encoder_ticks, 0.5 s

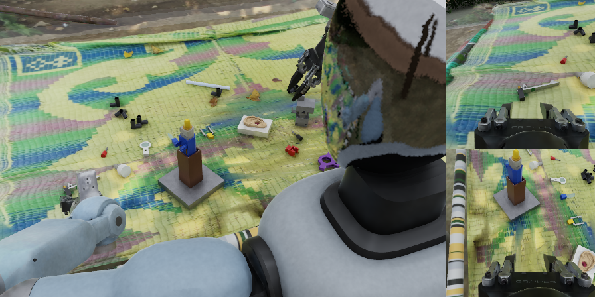R joints 59 40 -87 77 53 -24 -67, 568 -194 267, 11 49 -86, 99 -16 4, 44. L joints -19 -15 78 -113 -91 3 -49, 562 392 87, 82 20 -54, 11 -97 -19, 44. Camera -243 272 883, 71 -24 -66, -32 -95 0
2721,2499,1056,2927,2647,1776,1281,44,1828,1882,2931,766,1011,2081,1495,44

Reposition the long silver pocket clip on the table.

2721,2499,1056,2927,2647,1776,1281,44,1914,1803,2880,859,951,1951,1461,44
